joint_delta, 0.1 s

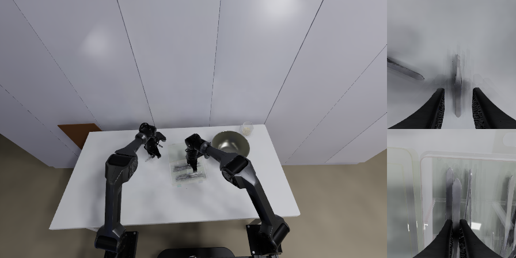R joints 38 135 -109 2 65 115, 368 1 29, -2 7 -100, -98 -20 0, 6. L joints -12 135 -105 7 68 34, 443 233 28, -5 16 -99, -76 -65 -6, 25. Camera -85 -7 913, 62 -1 -78, -4 -100 -1

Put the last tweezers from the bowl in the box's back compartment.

R497498514502489495494 L501505512498482499501
